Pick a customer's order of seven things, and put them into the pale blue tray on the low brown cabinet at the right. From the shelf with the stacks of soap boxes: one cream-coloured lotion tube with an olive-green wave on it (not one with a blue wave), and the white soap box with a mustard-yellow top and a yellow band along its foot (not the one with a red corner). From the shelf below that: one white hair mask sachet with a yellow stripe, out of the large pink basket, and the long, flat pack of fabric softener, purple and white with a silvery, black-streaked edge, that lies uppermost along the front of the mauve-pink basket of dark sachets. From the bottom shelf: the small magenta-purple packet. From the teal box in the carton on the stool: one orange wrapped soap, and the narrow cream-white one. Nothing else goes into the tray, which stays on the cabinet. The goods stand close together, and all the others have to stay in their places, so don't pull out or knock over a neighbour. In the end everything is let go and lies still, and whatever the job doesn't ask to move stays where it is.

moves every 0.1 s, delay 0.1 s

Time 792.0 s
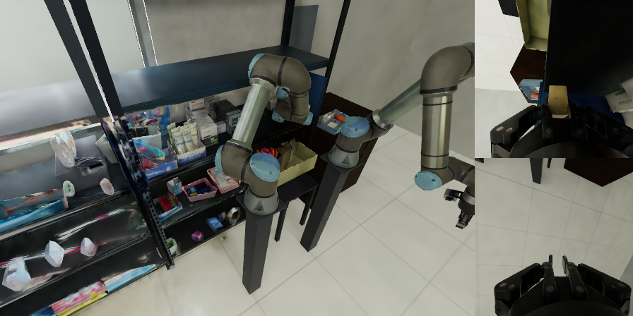C539 R743711393530595501569478569025 L612681597559562552434500575036

L501498500
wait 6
L509500483496503500490
L524499452490509499490
L529499438487511499490
L519499458492507499490
L505500487497502500490
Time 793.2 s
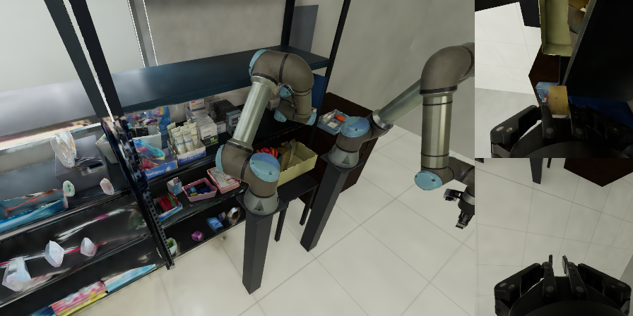C539 R743711393530595501569478569025 L619680582564566539442509581036

hold
hold
hold
hold
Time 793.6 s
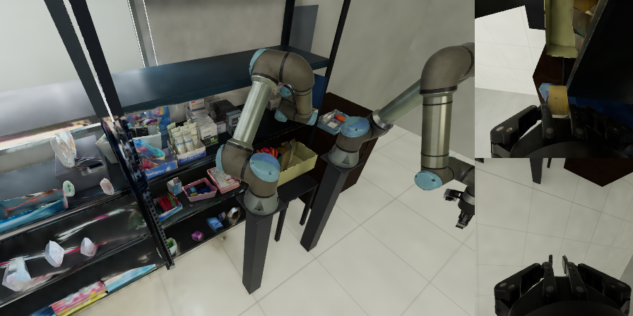C539 R743711393530595501569478569025 L620680581565566538442510581036

L524504504499501501490
L580512508498502502490
L632520504497504504490
L600516499498503503490
L568512494498502503490
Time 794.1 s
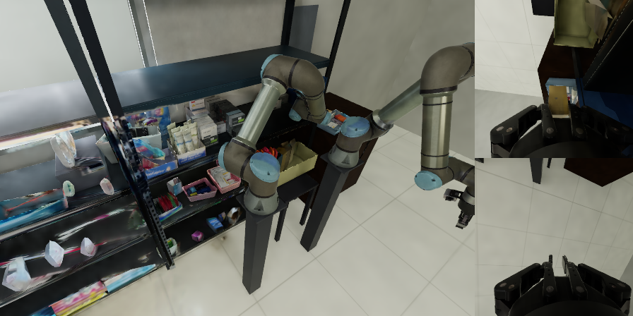C539 R743711393530595501569478569025 L649684583564569534445510583036

L524506496
L520504498
L499503499
hold
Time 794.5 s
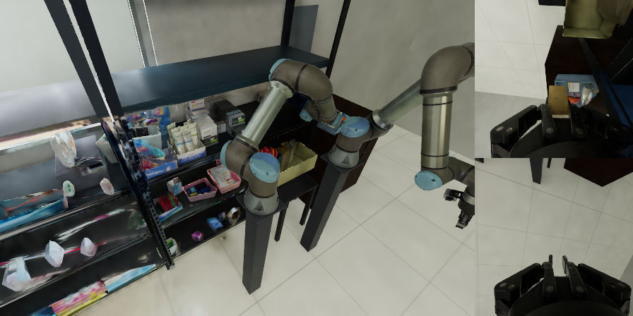C539 R743711393530595501569478569025 L660686582563570533445510583036

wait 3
L503502503
L510505511500499501490
L520508523500497502490
L529511533501496504490
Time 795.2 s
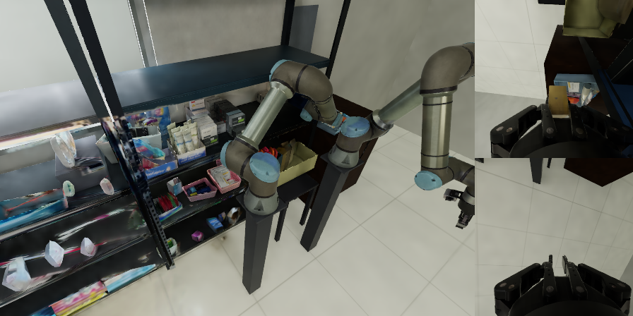C539 R743711393530595501569478569025 L662687584562571533445510583036

L536514539501495505490
L538516541501495505490
L538516540501494505490
L535516536501494505490
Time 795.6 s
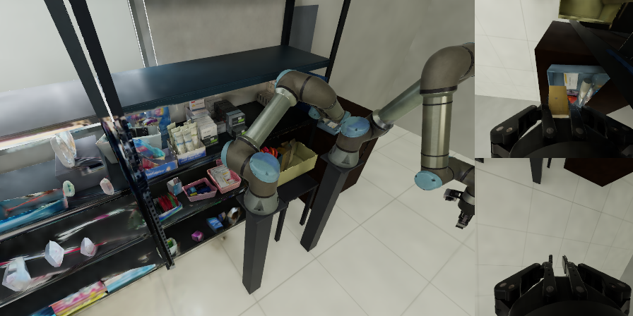C539 R743711393530595501569478569025 L674692598556574538439506579036

L532515530501495505490
L526513524501496504490
L519510517501497503490
L511506510500497502490
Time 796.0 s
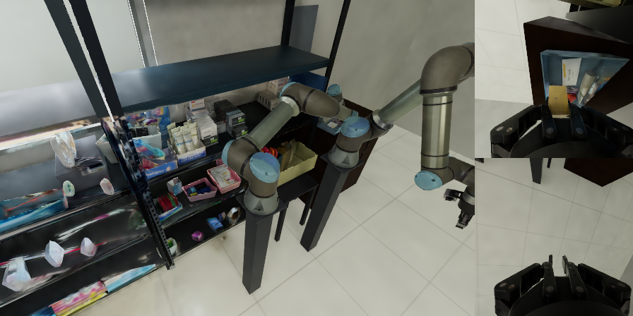C539 R743711393530595501569478569025 L685697609550576542434501575036

L505503504
hold
hold
hold
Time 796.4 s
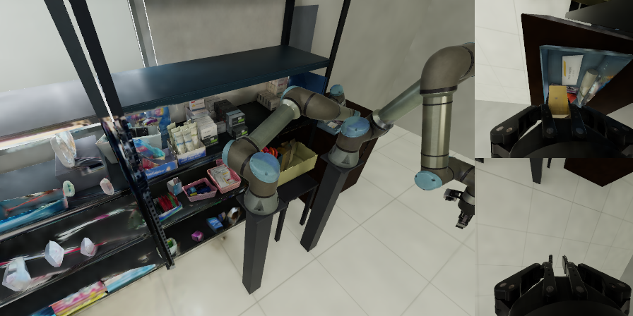C539 R743711393530595501569478569025 L687698610548577543433501574036

hold
L500505500
L500511500
L499515500500501500490
L499515500
L499514500
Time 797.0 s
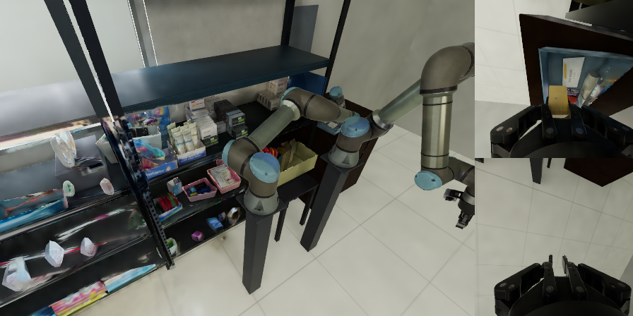C539 R743711393530595501569478569025 L687702610548577543433500574036

L499515501
L499515501
L499515501
L499514501
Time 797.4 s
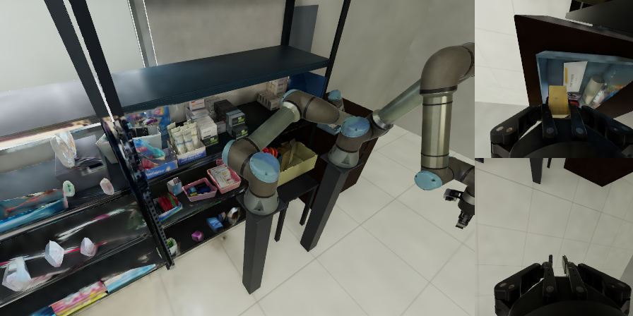C539 R743711393530595501569478569025 L687707610548577542433501575036

L499514501
L499514501
L499513501
L499511500
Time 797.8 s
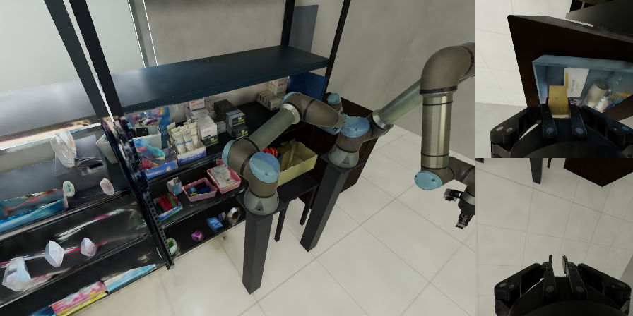C539 R743711393530595501569478569025 L687712610548577542433501575036

L499509500
L499508500
L499508500
L500504501
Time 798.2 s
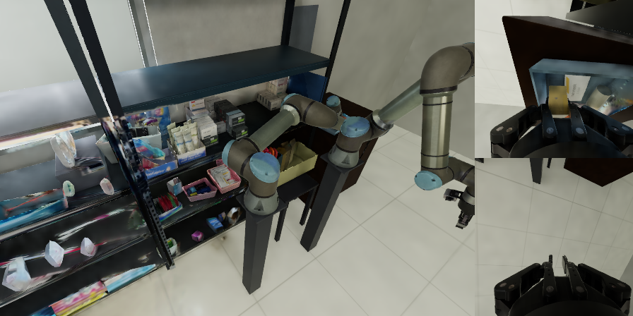C539 R743711393530595501569478569025 L686716610548577542433500575036

hold
L500500501501501500514
L499500500500501500508
L499500500500501500508
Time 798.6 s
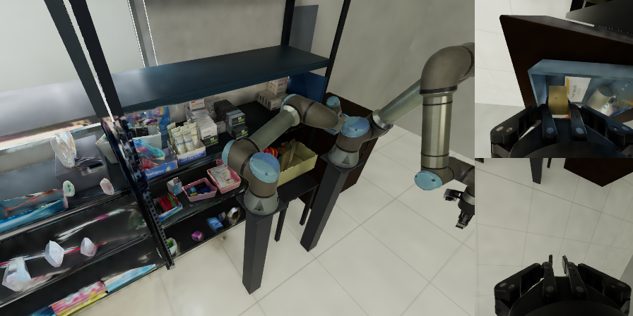C539 R743711393530595501569478569025 L687716610548577542434500575038

L499500500
hold
hold
hold
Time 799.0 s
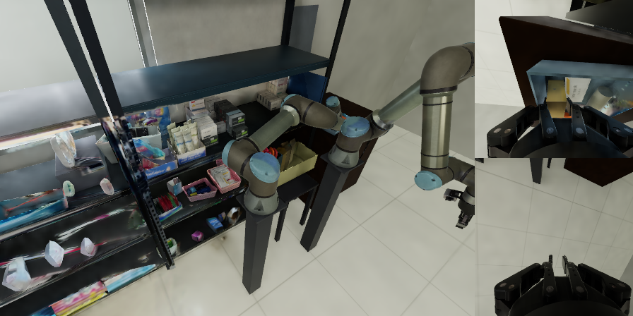C539 R743711393530595501569478569025 L686717610548577542434500575043

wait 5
L499494499
L498490498
L497487497
L497487497
L498486498
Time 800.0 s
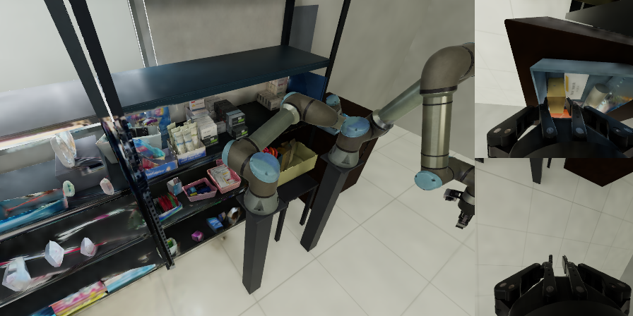C539 R743711393530595501569478569025 L686713610548577542434500575043

L498486499
L499486499
L499487499
L499487499500500500517
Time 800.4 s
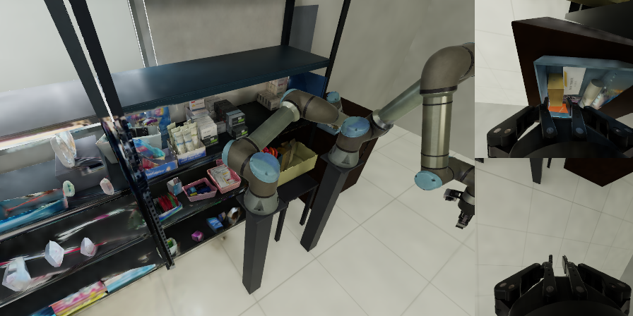C539 R743711393530595501569478569025 L685708609548577542434500575043

L499487499500500500517
L499487498500500500516
L499487499
L500492499
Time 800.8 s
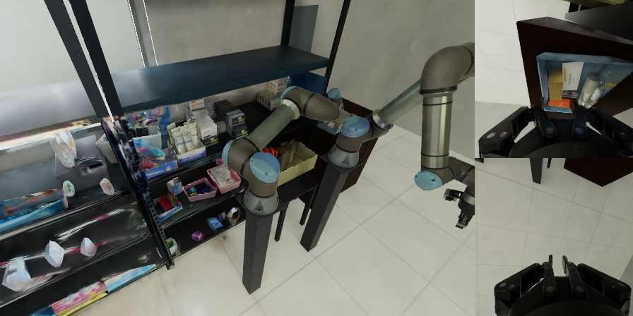C539 R743711393530595501569478569025 L685703609549577542434500575060

L500497499
hold
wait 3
L499501497499500499500
L495502491497500497500
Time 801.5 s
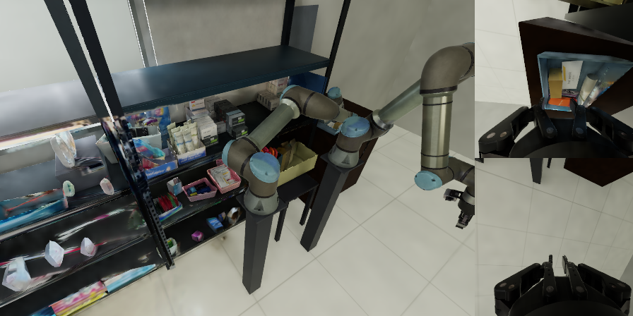C539 R743711393530595501569478569025 L685701609549577542434500575060

L488504480493501493500
L480504469489502490500
L473503457485503487500
L467500447483503486500
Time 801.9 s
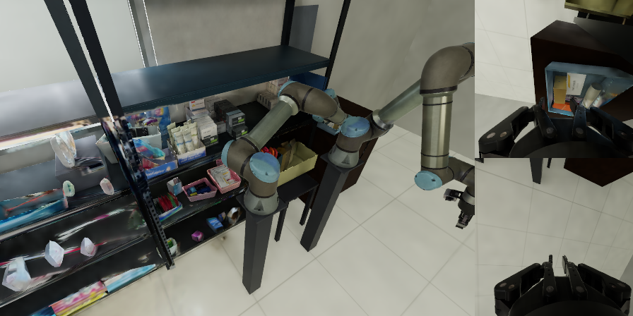C539 R743711393530595501569478569025 L680703601556576534436513576060

L461496439482503485500
L458492433482503485500
L456487431483503485500
L457485433484503487500
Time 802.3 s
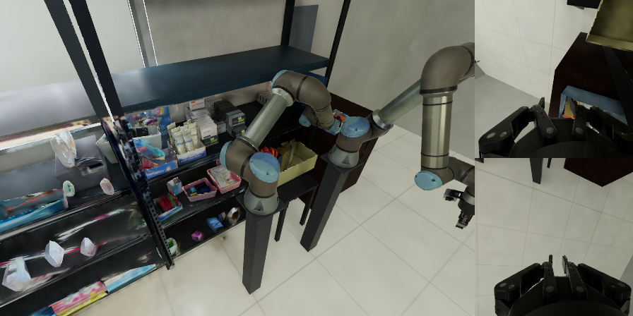C539 R743711393530595501569478569025 L666701578571569515444541572060

L461484439486503489500
L469486451489503491500
L480490469493502494500
L491495487497501498500
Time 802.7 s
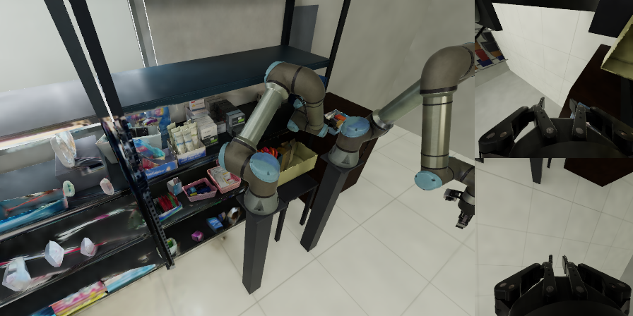C539 R743711393530595501569478569025 L653696558580560502454560566060

L498499497
hold
hold
hold
